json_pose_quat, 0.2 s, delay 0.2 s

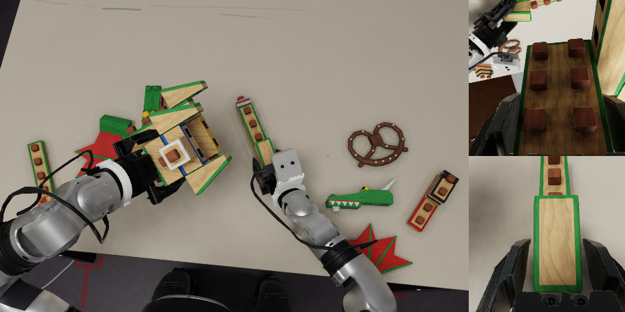R 381 -71 32, 78 38 -50, 42 -91 -2, 46. L 295 82 270, 59 -52 -62, 80 46 37, 65. Camera 99 -30 919, 30 3 -95, 9 -100 0
{"right": {"position": [0.381, -0.071, 0.032], "rotation": [0.117, -0.846, -0.183, -0.486], "gripper": 0.046}, "left": {"position": [0.295, 0.082, 0.270], "rotation": [0.434, 0.517, 0.736, -0.050], "gripper": 0.065}}

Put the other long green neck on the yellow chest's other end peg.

{"right": {"position": [0.386, -0.068, 0.021], "rotation": [0.116, -0.845, -0.185, -0.488], "gripper": 0.045}, "left": {"rotation": [0.435, 0.517, 0.736, -0.051], "gripper": 0.025}}
